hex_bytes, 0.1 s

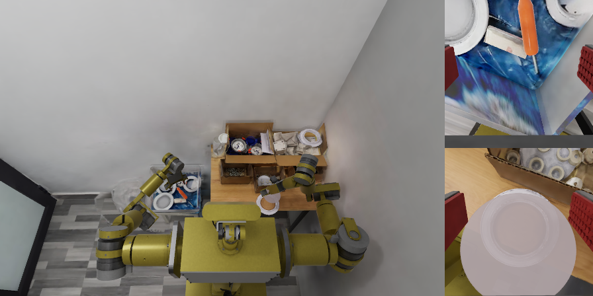R 240 1127 518, -17 94 31, 90 2 43, 72. L -282 1433 678, 0 100 0, 86 0 51, 83. Camera 1258, 0 83 56, 100 0 0

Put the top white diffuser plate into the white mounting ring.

7FD8018078008008002FD80080080080080080000E
